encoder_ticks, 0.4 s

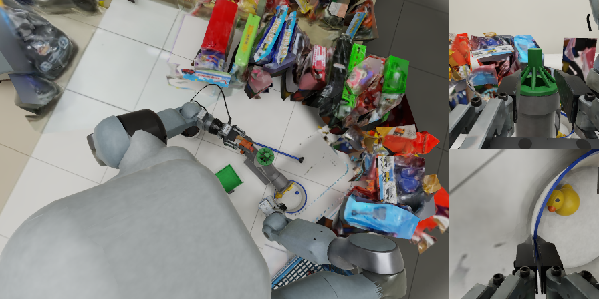R joints 11 74 -133 99 71 -21 37, 289 -175 31, 31 3 -95, 95 8 31, 3. L joints -89 70 145 -85 -31 -34 72, 285 107 287, 47 -87 12, -88 -48 0, 33. Camera 109 29 1191, 8 14 -99, 86 -51 0
2175,2893,540,3171,2851,1815,2471,3,1036,2840,3700,1075,1695,1657,2866,33

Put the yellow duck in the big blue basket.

2198,2878,486,3166,2711,1833,2422,0,1036,2840,3700,1075,1695,1657,2866,34
